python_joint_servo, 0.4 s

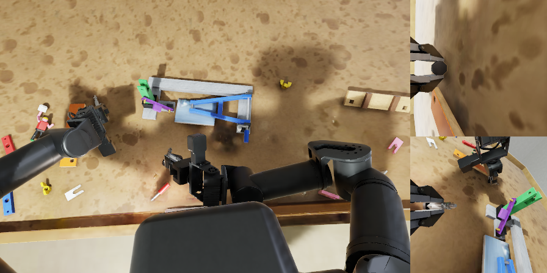R joints 132 -147 -78 -120 -93 -17 -50, 330 92 72, 56 56 -61, 27 -82 -50, 12. L joints -72 54 -109 -87 -66 3 -42, 564 351 21, 65 20 -73, -28 96 1, 24. Camera 146 -2 848, 30 -4 -95, -11 -99 0
right.servo_j([2.301, -2.558, -1.354, -2.089, -1.630, -0.301, -0.881])
right.gripper.move(0.012)
left.servo_j([-1.253, 0.943, -1.907, -1.518, -1.155, 0.045, -0.729])
left.gripper.move(0.024)

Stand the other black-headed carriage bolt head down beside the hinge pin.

right.servo_j([2.233, -2.600, -1.268, -2.048, -1.433, -0.202, -0.945])
right.gripper.move(0.000)
left.gripper.move(0.010)
